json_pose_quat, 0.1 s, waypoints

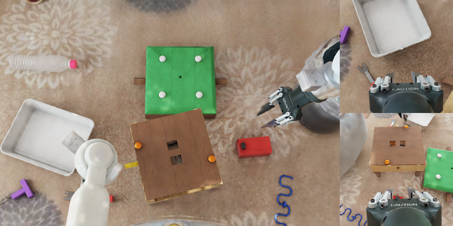R 441 -222 282, -14 48 -87, 96 27 -1, 36. L 348 247 111, 20 19 -96, 80 -59 5, 44. Camera 106 14 1238, 34 1 -94, 4 -100 0
{"right": {"position": [0.441, -0.222, 0.282], "rotation": [0.207, -0.584, -0.770, -0.153], "gripper": 0.036}, "left": {"position": [0.348, 0.247, 0.111], "rotation": [0.042, -0.883, -0.448, -0.134], "gripper": 0.044}}

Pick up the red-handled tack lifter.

{"right": {"position": [0.442, -0.222, 0.282], "rotation": [0.203, -0.584, -0.771, -0.154], "gripper": 0.037}, "left": {"position": [0.279, 0.233, 0.080], "rotation": [0.035, -0.789, -0.612, -0.049], "gripper": 0.045}}
